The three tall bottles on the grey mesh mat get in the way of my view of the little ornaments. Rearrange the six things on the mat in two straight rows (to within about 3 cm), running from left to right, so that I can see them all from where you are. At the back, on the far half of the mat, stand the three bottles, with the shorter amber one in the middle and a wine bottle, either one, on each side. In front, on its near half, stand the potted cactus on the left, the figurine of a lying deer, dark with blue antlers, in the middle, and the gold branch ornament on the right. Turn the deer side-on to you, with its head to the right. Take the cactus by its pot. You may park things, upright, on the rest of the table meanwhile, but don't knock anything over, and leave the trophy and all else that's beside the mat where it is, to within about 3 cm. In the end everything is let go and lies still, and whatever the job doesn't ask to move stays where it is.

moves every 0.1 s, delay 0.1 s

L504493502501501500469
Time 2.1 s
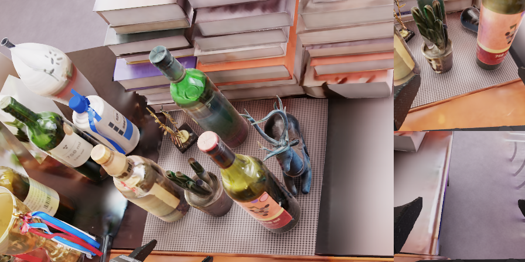C551 R520679312513560579599495488101e504616164 L408677311531561573593496464101e347595180

L508485505501501499469
L518469510504503498478
L525457515507505498494e487501510
L530448518510506497500e485503513
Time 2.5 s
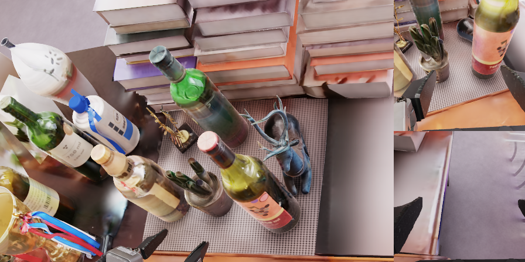C551 R520679312513560579599495488101e504616164 L412669313534558574592496461070e347595181

L533444519510507496500
L531447517509506497500
L529449516509505497500
L522464512506503498500
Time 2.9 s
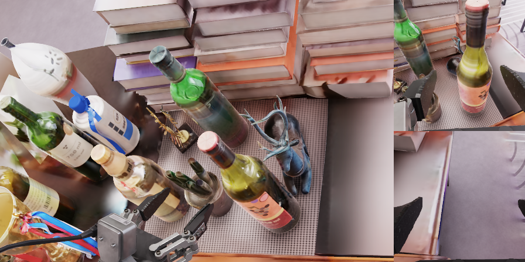C551 R520679312513560579599495488101e504616164 L425649320542547577588497453070e343597186

L515477511503502499500
L508489506
L504494503
L502499500
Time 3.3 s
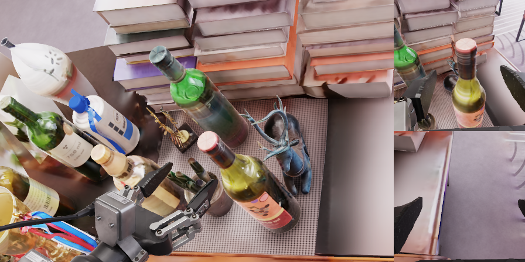C551 R520679312513560579599495488101e504616164 L430641324545543578587498451070e344601189

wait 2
L503502505
L506505510
L510510519
L514514524
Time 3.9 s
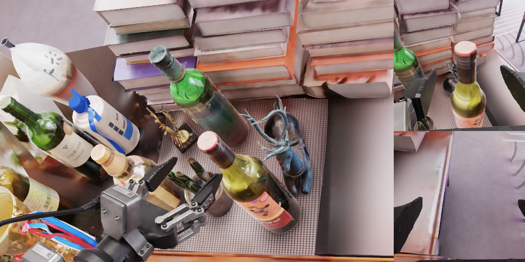C551 R520679312513560579599495488101e504616164 L431642325545543578587498451070e345603190

L514513525
L512513522e504519527
L508509515e498512522
L505506509
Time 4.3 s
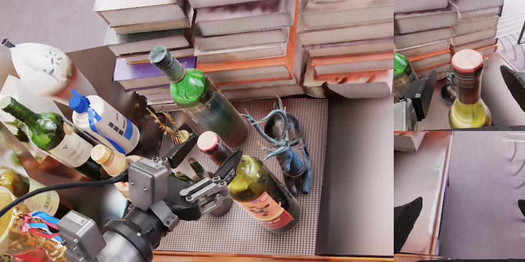C551 R520679312513560579599495488101e504616164 L437646335545543578587497451070e350613200

L503504504500500500460
L501503503500500500460
L500502501500500500460
L500501500500500500460e495499504
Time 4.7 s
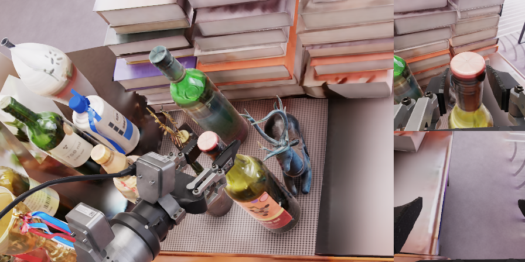C551 R520679312513560579599495488101e504616164 L438648337545543578587498451034e350615203

L500501500500500500471e495499503
L500501500500501501473
L500501500500500500473
L499501500500500500473
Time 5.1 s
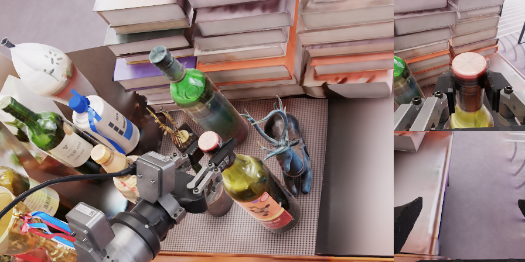C551 R520679312513560579599495488101e504616164 L438648337545543578587498451027e349615204

hold
L499494499
L499488499
L494483491
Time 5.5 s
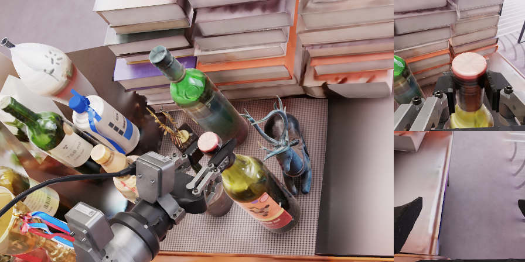C551 R520679312513560579599495488101e504616164 L438648337545543578587498451027e349615204

L489477486
L483478473502501499490
L479479463502502499490e467454469
L482485462501503500490e470453472
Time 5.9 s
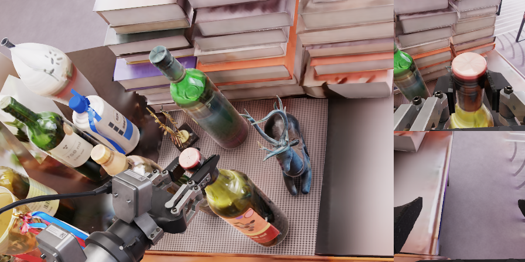C551 R520679312513560579599495488101e504616164 L432643328546544577587498450027e342606197

L488487467501503500490
L500488479501503499490
L510489488501503499490
L525488501502504499490
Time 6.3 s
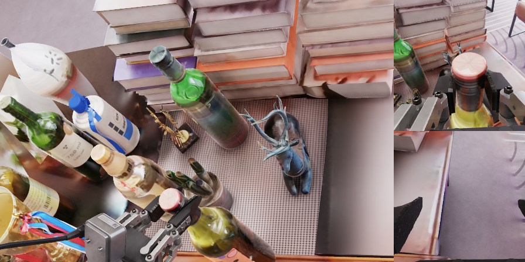C551 R520679312513560579599495488101e504616164 L428641316548545575585498447027e334593190

L536490508502505499490
L549488519503505498490
L557490525502505498490
L563488530503505497490
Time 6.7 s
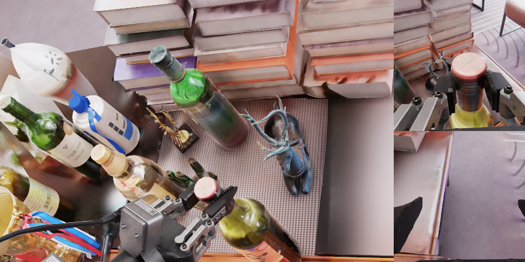C551 R520679312513560579599495488101e504616164 L443642318553546571581499441027e340604198

L563488533503505498490
L560490538502505498490
L557489543502506498490
L550491550502505498490e530526573
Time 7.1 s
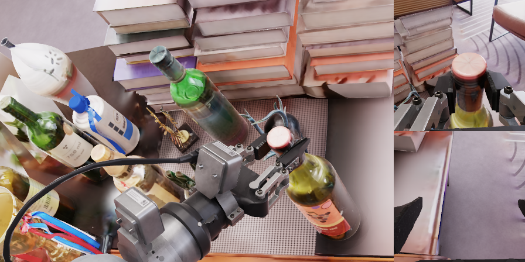C551 R520679312513560579599495488101e504616164 L468641330559545567576498435027e358623217

L545492554502505498490e524517577
L535496555503505500490
L529499554503503499490
L520503541502502499490
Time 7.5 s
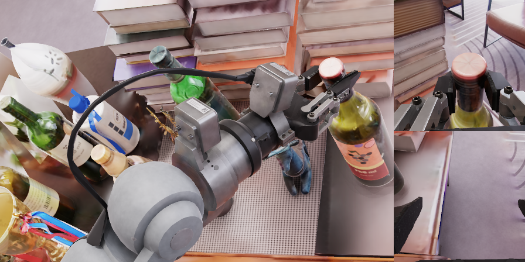C551 R520679312513560579599495488101e504616164 L485642350564544563571498430027e368630242

L514505529e498495540
L508508515e488493529
L504508508
L502505503
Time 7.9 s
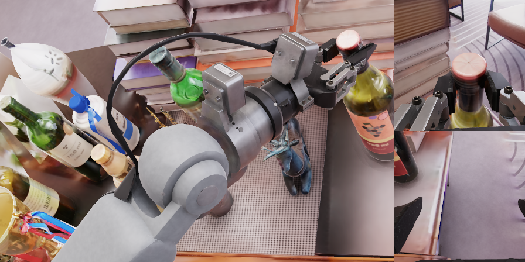C551 R520679312513560579599495488101e504616164 L489647359564544563570498429027e369629255

L502502501
L500502499500501499538e488495511
L499501498500501500538e485494513
L499500499501500501533
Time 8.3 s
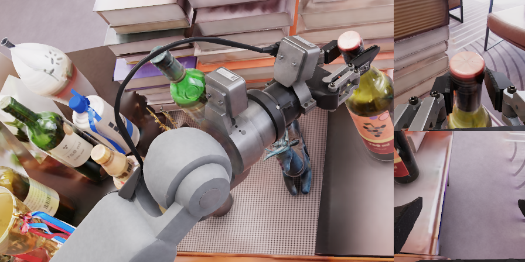C551 R520679312513560579599495488101e504616164 L489648360565543562570497429041e367628257

L502497499501500500514
L501497499
L501497500
L501497500
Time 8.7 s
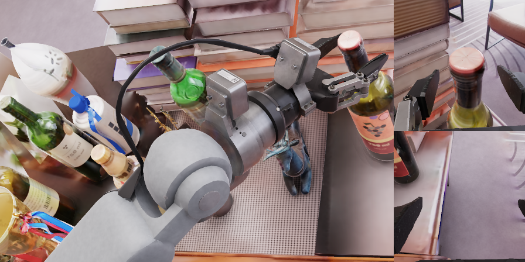C551 R520679312513560579599495488101e504616164 L489649359565543563570498429064e366627258

L501498500
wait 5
L494496495
L489493489
L479492482
L474490477498499500500e470492487
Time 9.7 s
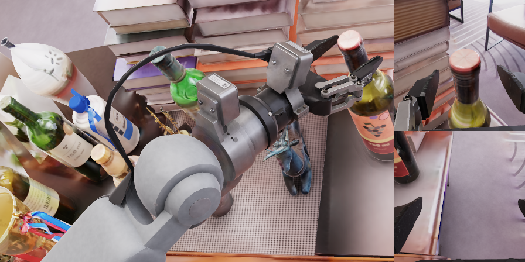C551 R520679312513560579599495488101e504616164 L486646357565542563570499428064e362627256

L464500477496494501524e470492480
L460510478495491502523
L453523476492487502516
L447527478491483502500
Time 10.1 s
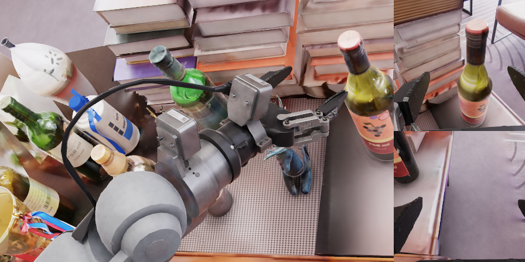C551 R520679312513560579599495488101e504616164 L471647349557547567577497436085e352624247

L447532476490481503500
L449532476490480502500e495494461
L451535477491480502500e495493466
L452537478493481503500
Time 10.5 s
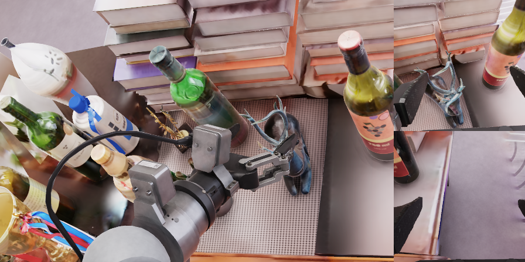C551 R520679312513560579599495488101e504616164 L451658342538557573591493459087e350623231

L454540476493480502500
L453543476494479502500
L452544479495480502500
L451545481495480503500e508497481
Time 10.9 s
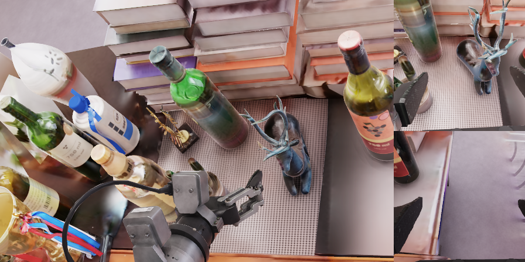C551 R520679312513560579599495488101e504616164 L429674334511564576599494491087e353621215

L452541490496482503500e505499492
L458538497497486502500
L467528501498490502500
L477520501498494501500
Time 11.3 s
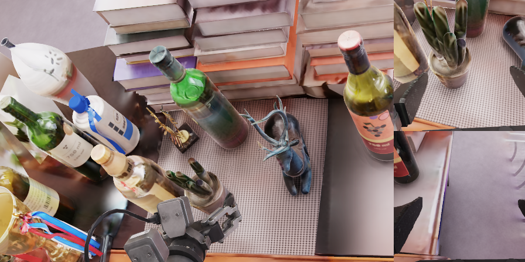C551 R520679312513560579599495488101e504616164 L411688332491566574599498514087e355621211

L490510501e496500505
L496505501e495500505
L499502500
L499503498
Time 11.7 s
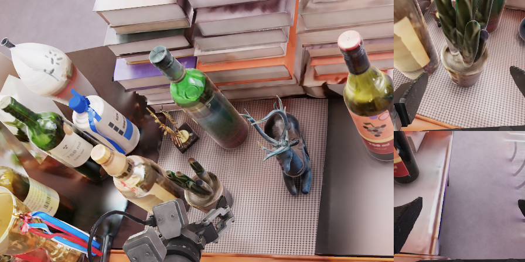C551 R520679312513560579599495488101e504616164 L407691332488567573598498518087e355621212

L499502498
L500502498
L500502499
L499502499
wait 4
L499505505
L498509510
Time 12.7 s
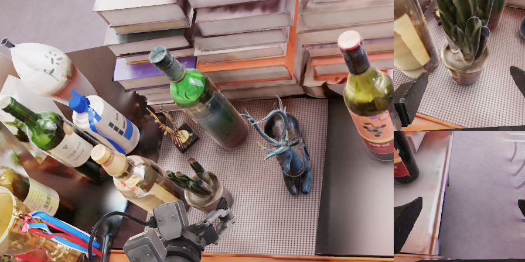C551 R520679312513560579599495488101e504616164 L407692332488568573598498518087e354621212

L496514519
L495519524
L494519524e500507525
L495517521e499506524
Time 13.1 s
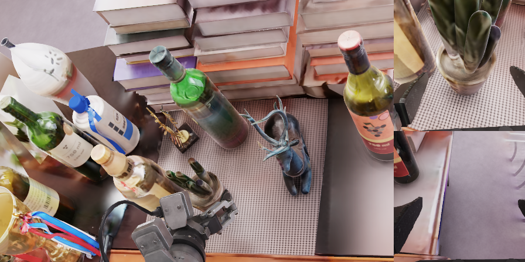C551 R520679312513560579599495488101e504616164 L406698338488568573598498517087e356623217

L497511516
L500507509
L501503505500500500460
L501501503500500500460
